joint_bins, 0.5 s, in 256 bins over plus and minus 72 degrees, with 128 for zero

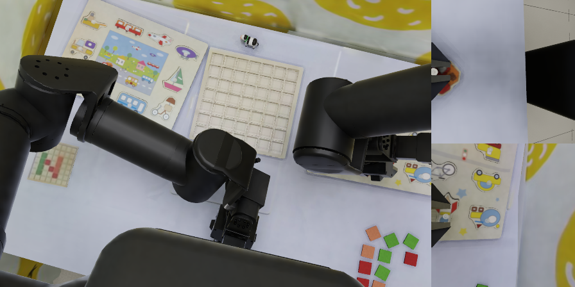R joints -100 -11 144 -108 89 -76 12, 314 -298 78, 8 -62 -78, -99 -13 0, 16. L joints -52 21 -108 -109 -19 1 -75, 66 -25 24, -49 2 -87, 4 100 0, 10. Camera 149 20 821, 15 4 -99, 26 -97 0

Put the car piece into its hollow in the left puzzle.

128 128 128 128 128 128 128 41 126 130 130 121 130 132 125 0
